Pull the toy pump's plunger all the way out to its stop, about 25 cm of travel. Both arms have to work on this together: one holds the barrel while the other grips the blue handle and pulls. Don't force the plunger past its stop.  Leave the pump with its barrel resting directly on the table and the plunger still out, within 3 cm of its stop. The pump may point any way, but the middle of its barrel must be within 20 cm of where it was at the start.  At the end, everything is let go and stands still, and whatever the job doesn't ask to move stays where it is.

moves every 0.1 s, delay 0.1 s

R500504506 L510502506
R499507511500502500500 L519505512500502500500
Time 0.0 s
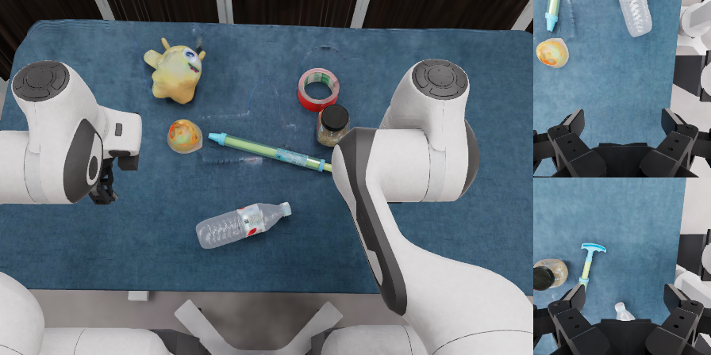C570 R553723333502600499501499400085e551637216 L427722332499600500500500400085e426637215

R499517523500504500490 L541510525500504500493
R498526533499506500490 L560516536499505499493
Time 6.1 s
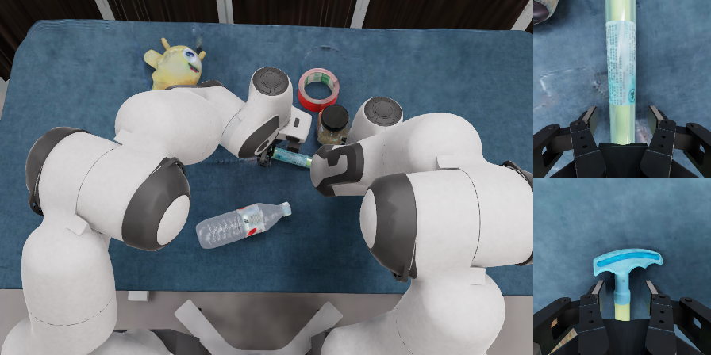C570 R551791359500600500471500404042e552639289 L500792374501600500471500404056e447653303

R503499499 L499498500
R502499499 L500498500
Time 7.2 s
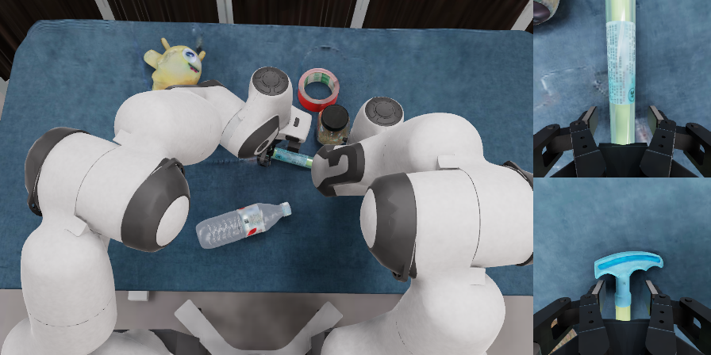C570 R551791359500600500471500404041e552639289 L500791374501600500471500404055e447652303

R500498499499501500460 L500500499500500500460
R500498499499500500475 L500500499500500500461
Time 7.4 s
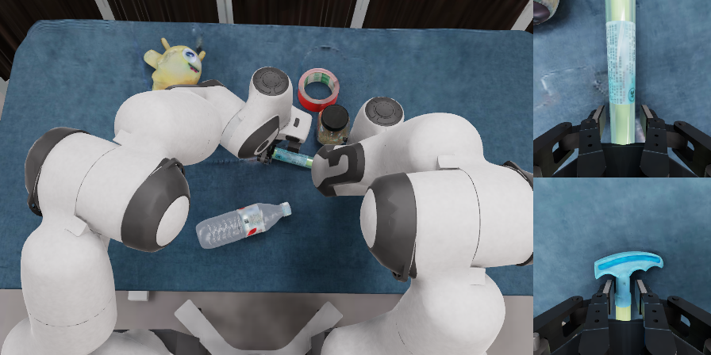C570 R551791359500600500471500404018e552639289 L500791374501600500471500404027e447652303

R503492499499500500483 L500494500500500500473
R506485498500500500483 L500488500500500500473
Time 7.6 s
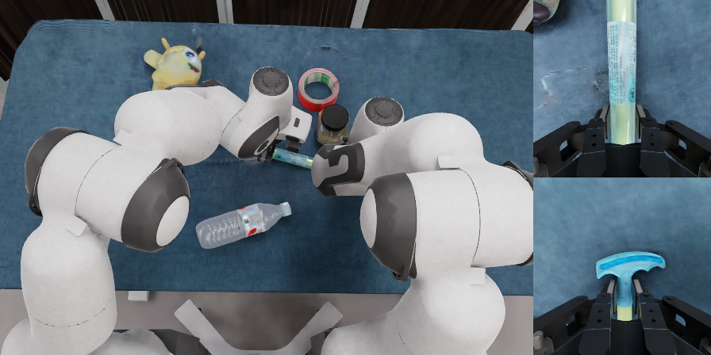C570 R551791359500600500471500404018e552639289 L500791374501600500471500404027e447652303

R515480496500500500483 L500483500500500500473
R524476493 L500480500
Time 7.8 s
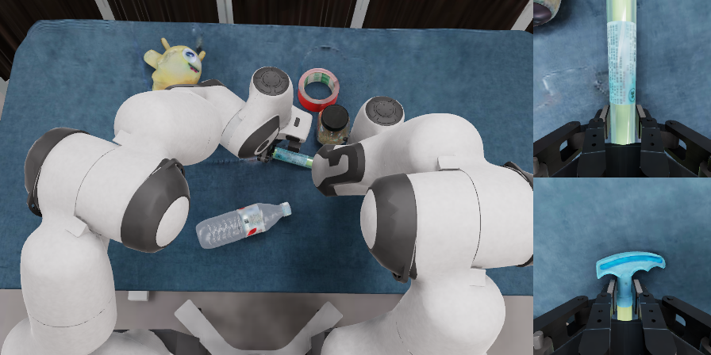C570 R552790359500600500471500404018e552638288 L501790374501600501471501404027e447652302

R542479486 L499483498
R557484481 L499488497
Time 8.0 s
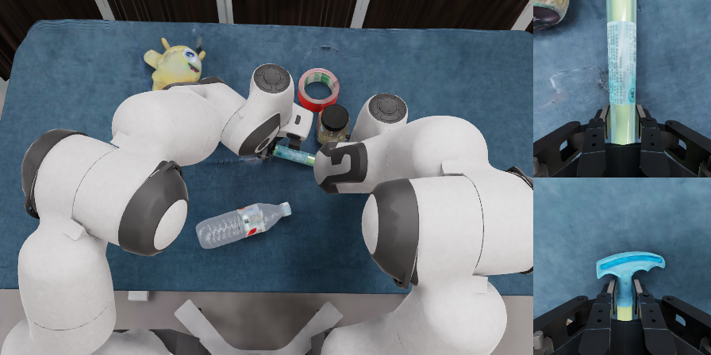C570 R555787359501600501471501404018e553637285 L501787375500600502471502404027e447651301

R568489476 L498494496
R572493474 L497498495
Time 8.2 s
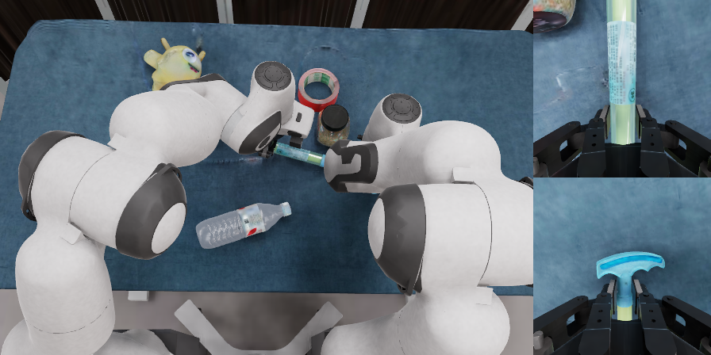C570 R564786356501600501471501404018e555636283 L501785375500600502471502404027e446650300

R572495474 L497500495
R569496475 L497500495
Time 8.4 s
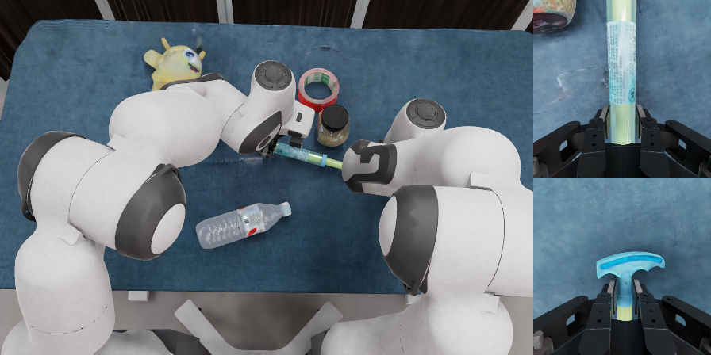C570 R575786353502600500471500404018e558636282 L501785375500600502471502404027e446650300

R566496476 L498499496
R565495478 L498499497
